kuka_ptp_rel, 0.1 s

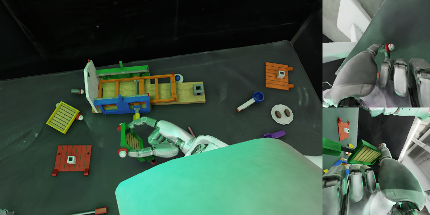R joints 47 -40 7 109 -56 -30 -9, 353 102 168, -6 98 -19, -91 2 41, 69, tips -55 -57 201, -57 -145 201, -25 -78 97, -5 -81 92, 14 -86 82. L joints 144 -64 -124 100 -93 -32 6, 208 491 35, -22 7 -97, 97 -4 -22, 10, tips -42 84 192, -43 103 192, -27 76 99, -5 78 94, 13 84 84. Camera 159 60 799, 41 -7 -91, -17 -98 0

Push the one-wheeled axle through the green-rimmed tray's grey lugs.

R: GRIP(54.8)
L: PTP_REL {A1 0.20, A2 0.20, A3 -0.24, A4 0.09, A5 0.13, A6 -0.10, A7 0.09}
L: GRIP(0.0)
